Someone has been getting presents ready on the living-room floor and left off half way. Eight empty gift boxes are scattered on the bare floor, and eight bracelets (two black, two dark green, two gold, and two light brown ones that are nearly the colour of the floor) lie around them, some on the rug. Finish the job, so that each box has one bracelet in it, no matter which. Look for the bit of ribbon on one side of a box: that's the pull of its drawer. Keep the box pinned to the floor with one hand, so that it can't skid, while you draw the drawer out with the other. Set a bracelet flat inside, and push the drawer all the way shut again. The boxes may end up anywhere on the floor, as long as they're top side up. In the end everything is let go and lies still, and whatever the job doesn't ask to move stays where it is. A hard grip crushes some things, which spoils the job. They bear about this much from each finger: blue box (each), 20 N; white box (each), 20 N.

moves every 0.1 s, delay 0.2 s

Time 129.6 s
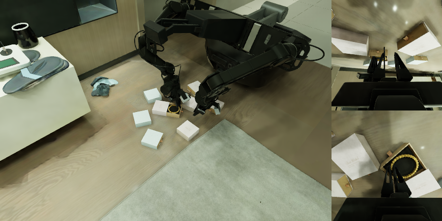C546 R518729479515598484415505447006 L537721457459591510476500403023

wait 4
R500499500500500500514 L500500500500499500489
R500499500500500500507 L500500500500499500489
R500489499 L500500501500500499494
R500479499499501500500
R487477499499505498500
R475480500498509496500
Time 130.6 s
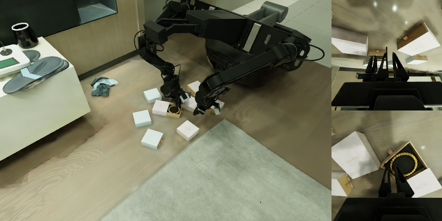C546 R518728479515598485416505447013 L537721457459591510476500403013

R450486501498516494500
R434490503498520492500
R432497503499518494500 L491503507
R440503503500514495500 L482506514500501500500
R467514502500507497500 L466513523
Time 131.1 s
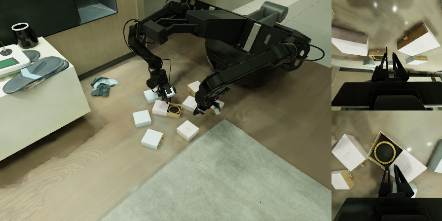C546 R499720479523595477407514467013 L537721457460591510476500403013

R486521503 L458521530
R501518502 L464526522
R503513502 L474529511
R499507500 L471520507
R499507500 L462508510
